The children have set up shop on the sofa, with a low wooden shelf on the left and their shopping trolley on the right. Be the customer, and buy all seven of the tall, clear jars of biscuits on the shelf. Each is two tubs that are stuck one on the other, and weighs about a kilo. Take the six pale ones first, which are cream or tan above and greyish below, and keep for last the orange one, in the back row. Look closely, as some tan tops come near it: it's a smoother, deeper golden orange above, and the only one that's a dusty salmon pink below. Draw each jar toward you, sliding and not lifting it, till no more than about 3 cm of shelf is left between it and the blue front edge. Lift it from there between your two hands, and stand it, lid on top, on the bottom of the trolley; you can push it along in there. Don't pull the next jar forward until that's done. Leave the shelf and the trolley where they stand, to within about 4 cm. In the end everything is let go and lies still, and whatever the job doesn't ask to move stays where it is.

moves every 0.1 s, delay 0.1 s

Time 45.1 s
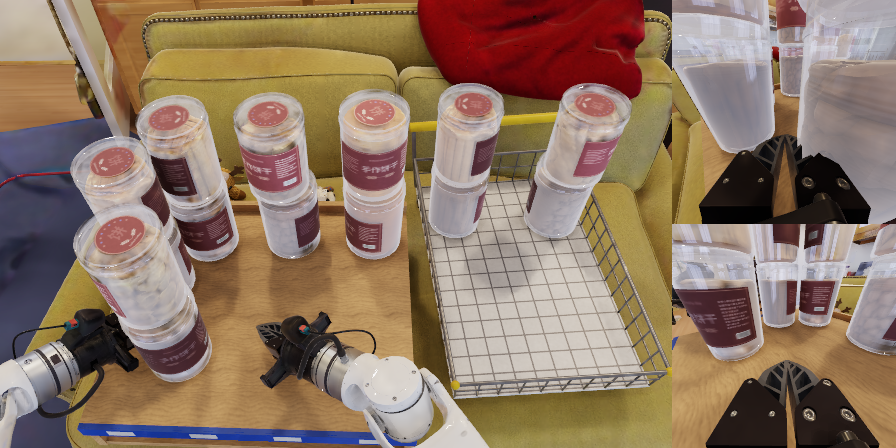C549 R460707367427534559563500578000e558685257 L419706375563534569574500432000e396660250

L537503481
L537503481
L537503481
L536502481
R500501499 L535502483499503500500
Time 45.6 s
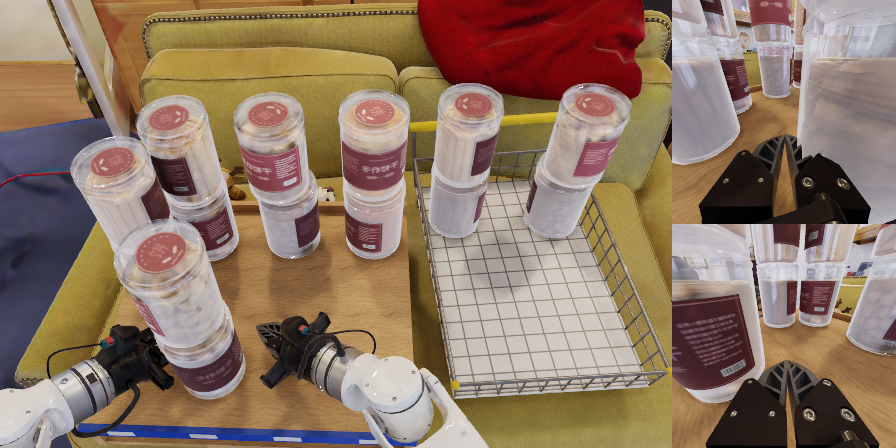C549 R460706367427534559563500578000e558685256 L435706367564534569574500432000e397661240

R499501499 L533501484500504500500
R498500495 L525501488500504500500
R497500491 L520502490499504499500
R504500484500498500500 L517502488
R513501480 L519502483
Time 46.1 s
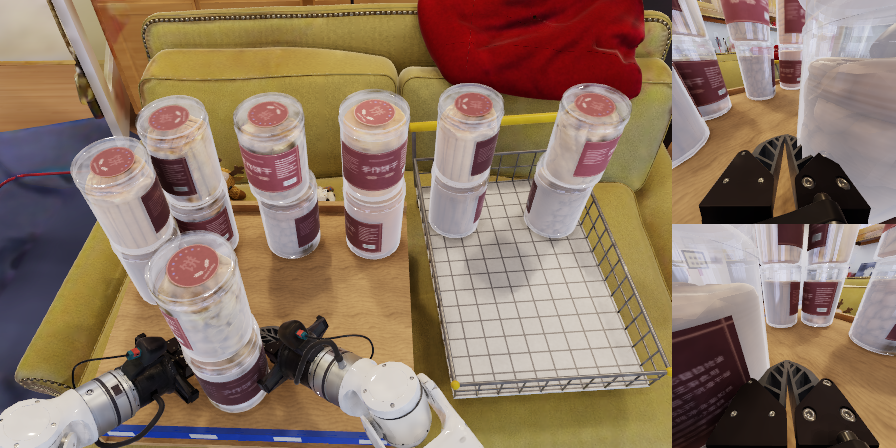C549 R459706363426534558562500579000e560685254 L445706362566534567571500429000e399661234

R522502480500497499500 L522502478500501500500e509502478
R525502480500497500500 L524502476500500500500e511502475
R526501483500498500500 L523501477
R523502485499498500500 L521501478
R522498490500498500500 L512499483
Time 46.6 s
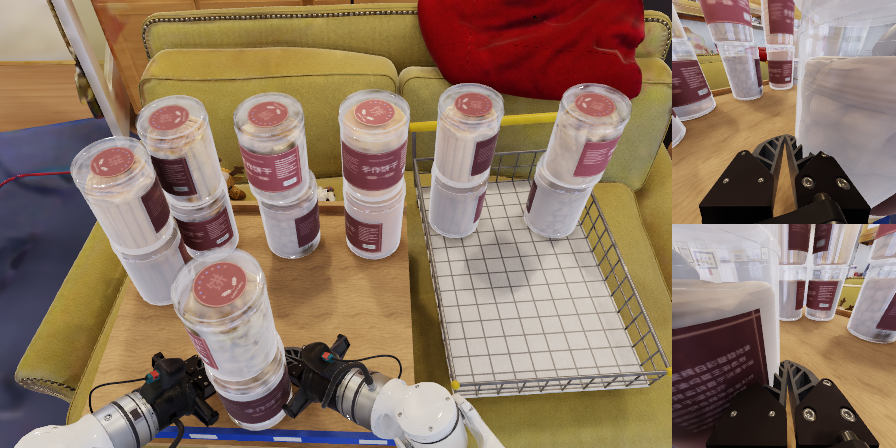C549 R470706353423534554558500582000e570683246 L453706353566534567571501430000e401660226

R522496493501498500500 L505497486500501498500
R526485493502496503514 L492485485502503497514
R530475492503495505505 L483474482504505496505
R530461488504495506538 L481460478506507495538
R524451480505493508534 L482452474507507493535
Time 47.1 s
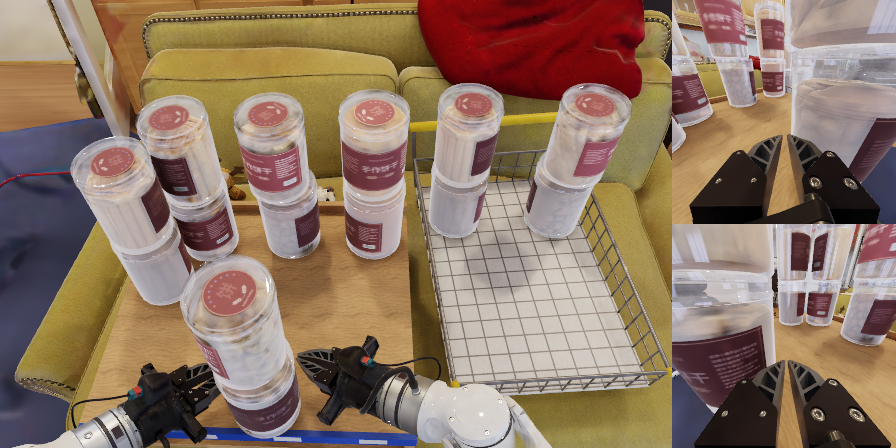C549 R482696347417527549551501586017e579680242 L450695344573526564566499425015e401657220

R511443477506491510540 L493445476508508492540e503494487
R502441478506491511540 L505442478508509491540e506500491
R493440484505491512540e497502502 L512440486508509490540
R490443490505492511524e490506510 L514442493507508491524
R491456498504495508508 L512457499506506494508
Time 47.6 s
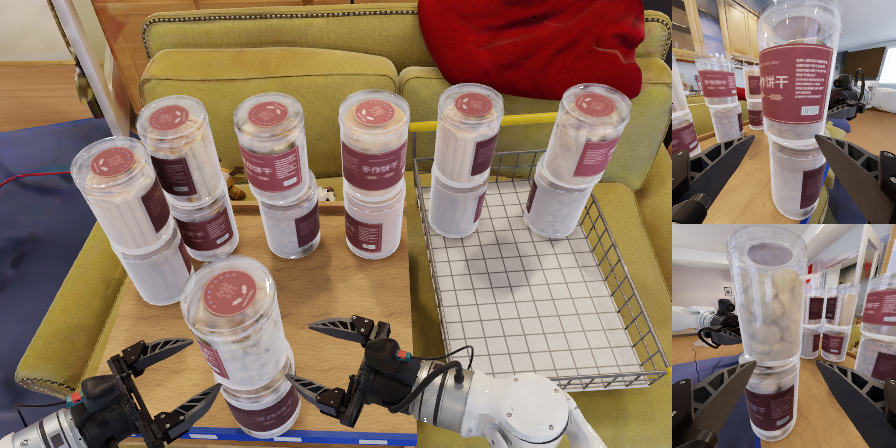C549 R481667337407505536536501593087e584678240 L451667334584504554554498416086e402655216

R493469502502497505500 L509470503504504497500
R497485503 L504486503502502498500
R499493501 L501494501e502505503
L500499500
hold
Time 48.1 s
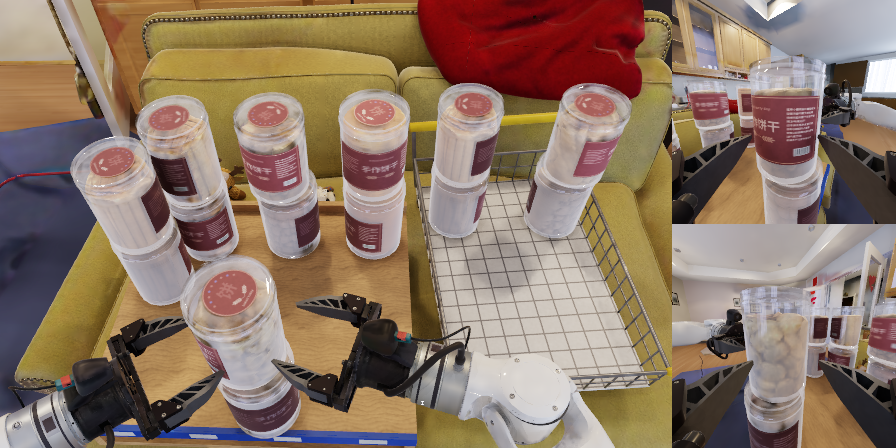C549 R479659338406500534534500594087e582679243 L454659335586500551551499414086e401656218

hold
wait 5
R497500501 L502500502
R494500501 L503500503
R488501502 L508500504
R483502503 L511500506
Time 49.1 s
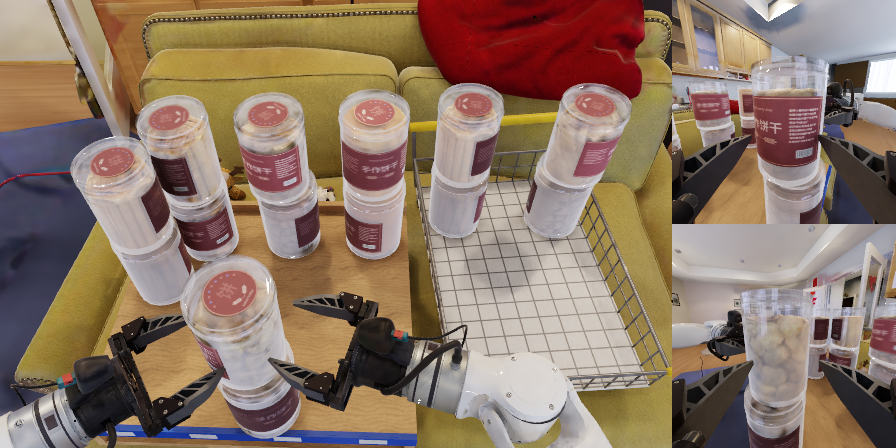C549 R477659338406500534534500594087e580680245 L455659336586499551551500414086e401656219

R482501502 L514499504
R482501500 L514499503
R486499498 L512498500
R489498496 L510496498
R493488495 L509486497
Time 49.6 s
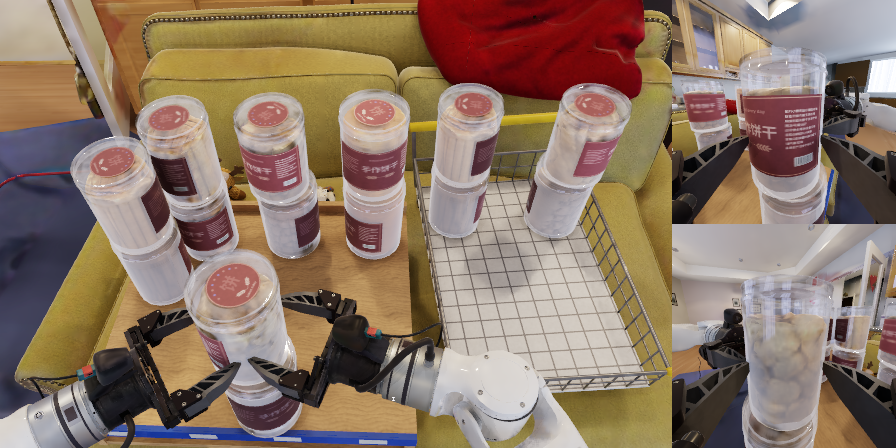C549 R471659339406501535535500594088e577681248 L459659338585500552552499415088e401657220

R493479493 L509477495
R494467493 L509465494
R494461493502498502500 L510459494502503500500
R495466493502498502500 L510465494502503500500
R495475492501498502500 L510474494503503499500e501503503
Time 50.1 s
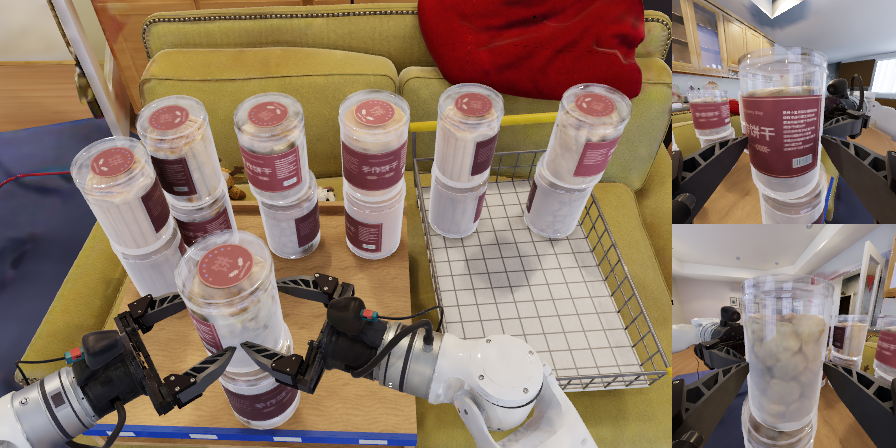C549 R470647340407502536536500593088e575681252 L459648339585502553553499415088e400656220

R495486492 L510485494502503499500e502504502
R495491492501497502500 L509489494502503499500
R494494492501497501500 L509492494502503500500
R494494492501497501500 L509493494502503500500
R495495492501497501500 L510493493502503499500
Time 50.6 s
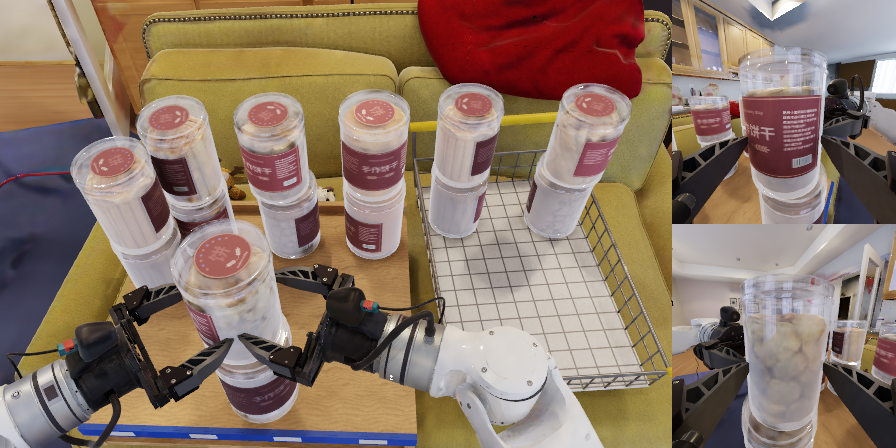C549 R470645340407502536536500593088e575681254 L459645339584501554554499416088e400656220

R495495492 L510494493501503499500
R495495492 L510494493501503499500
R495495492 L510494493501504500500
R495496491 L510494493501504500500
R495496491 L510494493502504499500
R495496491 L510494493502503499500
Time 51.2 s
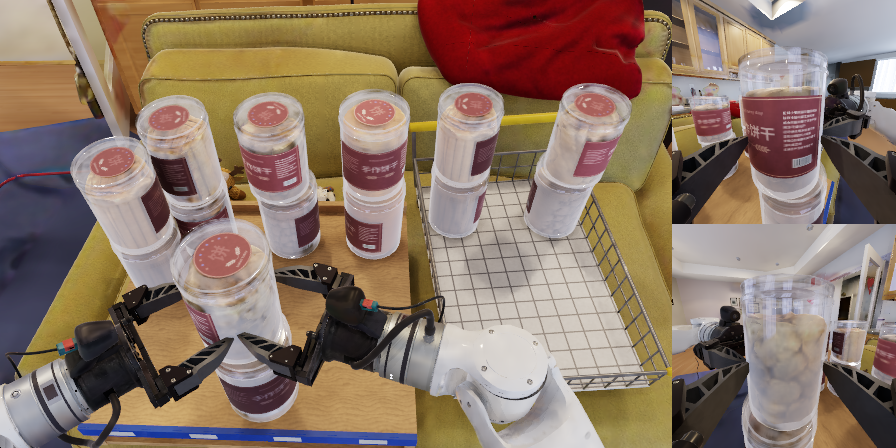C549 R470645340407502536536500593088e575681254 L459645339584501554554499416088e400656220

R495495491 L510494493501503499500
R495495491 L510494493501503499500
R495495492 L510494493501504499500
R495495492 L510494493501504499500
R500495493500498502500 L515494495502504499500
R505496494 L520494496502505499500
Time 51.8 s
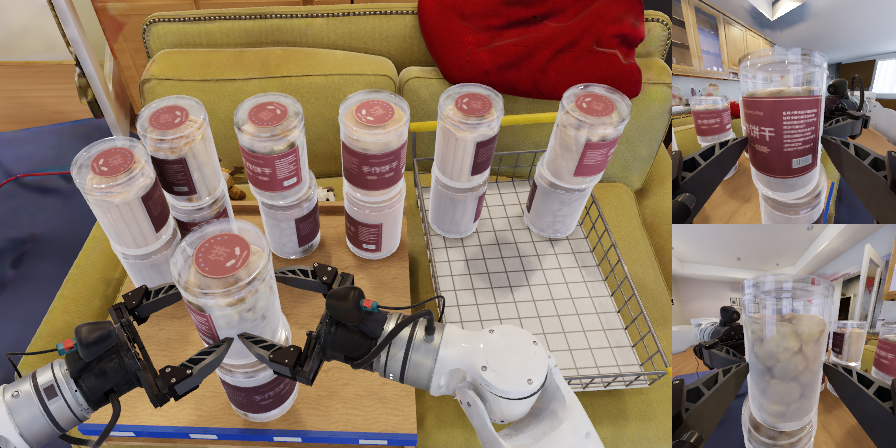C549 R471645340407502536536500593088e576681253 L459645339584501554554499416088e400656221

R518496497501500501500 L533494500501506500500
R528495500501501501500 L543494503501507500500
R539495503501503501500 L554494505502508500500
R546495504501503502500 L561494507502509499500
R550494505501503502500 L565493508502510499500e495511543
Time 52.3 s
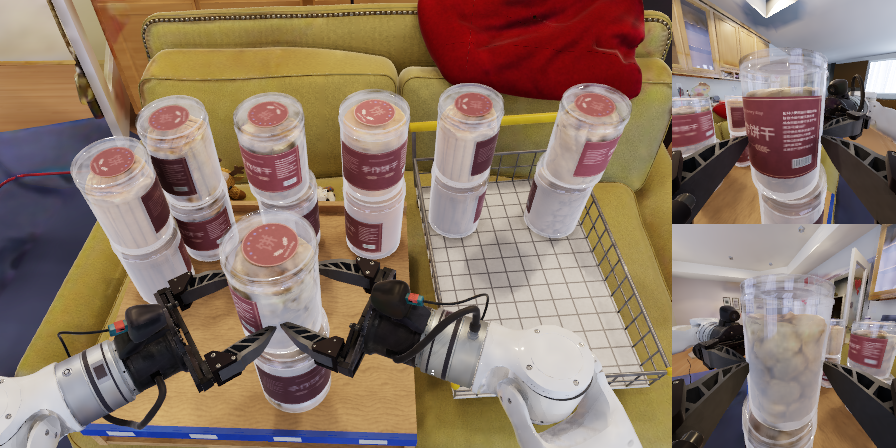C549 R489645344410502543543500590088e582679248 L477645344588501548548499412088e398658232

R551495506501503501500 L566493508502510500500e501515548
R551495506501503501500 L566492508502510499500
R551495506501503501500 L566491508501510499500
R550496507501504501500 L565491508501510499500
R550496507501504501500e506495492 L565489508502510498500
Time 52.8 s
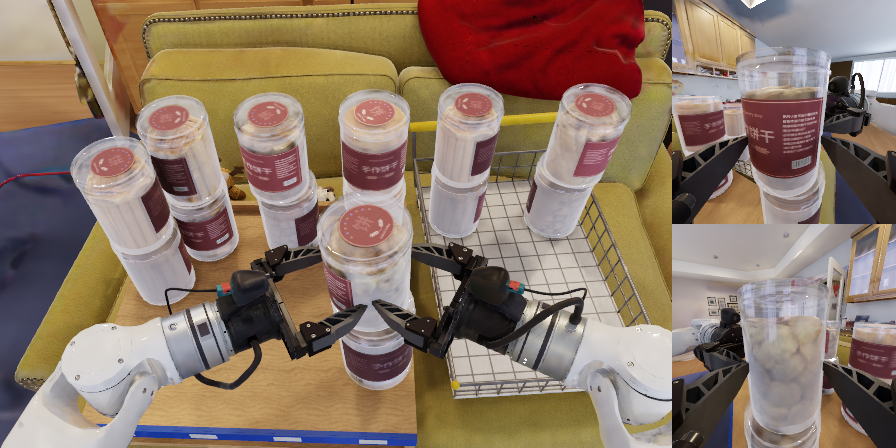C549 R518645351415501552552500585088e589675241 L506646352593503538538499407088e402665255

R551496507501503501500 L565490508502509498500e537520549
R551496508501503501500 L565489508502509497500e541517547
R550496509501504501500 L565488508502509497500
R550497509501504500500 L565489509501509498500
R550499509501503500500 L564491509501509498500
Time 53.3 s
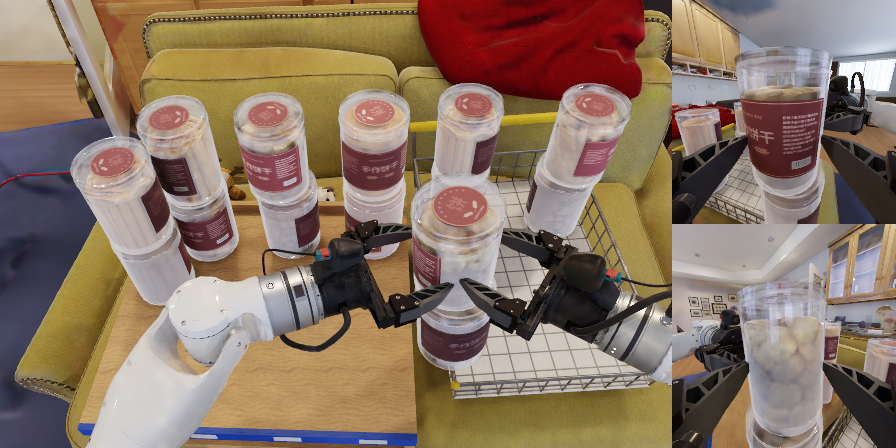C549 R547645357421501561561501579088e594671239 L536647359596502527527499404088e420671277

R549501510501503500500 L564492508502509498500
R548504510501503501500 L563496508502509498500
R548506510501503501500 L562498508501509497500e550494531
R547508510500503500500 L561501507501508497500e551491527
R547508510501504500500 L561500507501508497500
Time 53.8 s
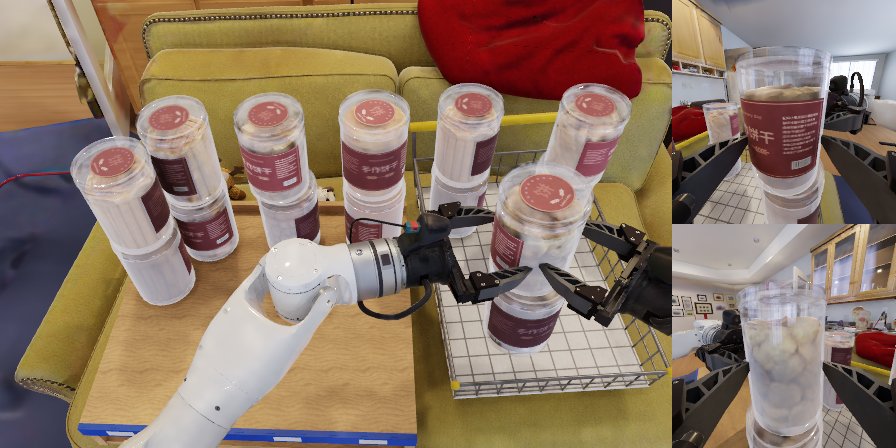C549 R575649363427501568568501573088e599668242 L564651367599502517517499401088e441668293

R537514508501503500500 L551506505501507498500
R527520506 L541511502501506499500
R512529502500499500500 L525521498501505498500
R502534500 L515526495501503498500
R495534499e500500497 L509526493
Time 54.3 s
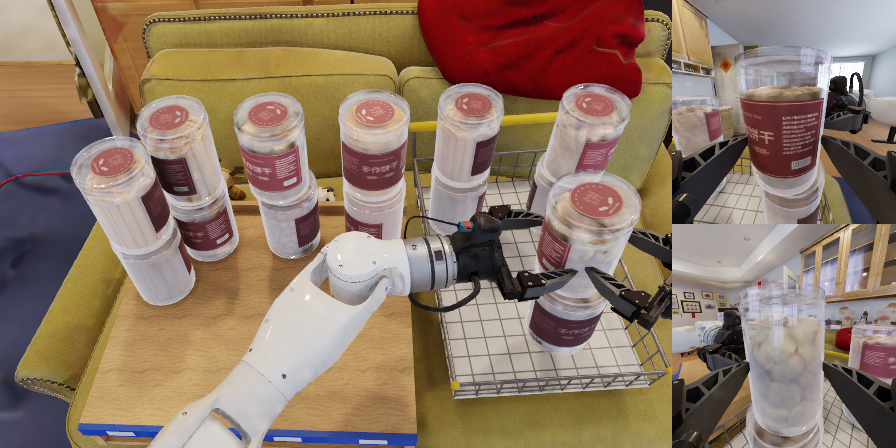C549 R589661366430500572572500570088e601666245 L578663370599502511511499401088e455664299

R494530498e501499497 L508521492
R495523497 L507514492501503498500
R495518497 L506510493501503498500
R499511498 L503502495
R503508497e507494499 L499498497e504502497
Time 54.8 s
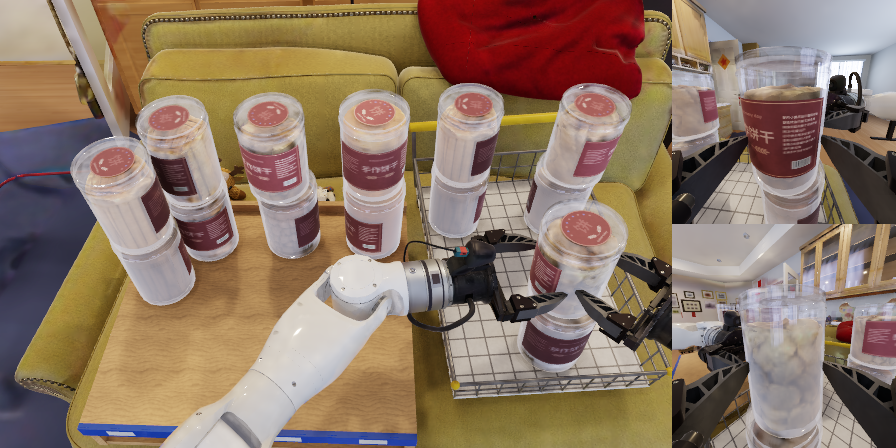C549 R590671366430500571571500570088e601666244 L579673370600501510510500400088e456666298

R508509493499500499500e509491492 L490498498
R513510488498502498500 L481499499499499499500
R512516486496506497500 L469503499499497500500
R509521484494509495500 L462504498500497501500
R503530485491513493500e492499454 L455507498500495502493
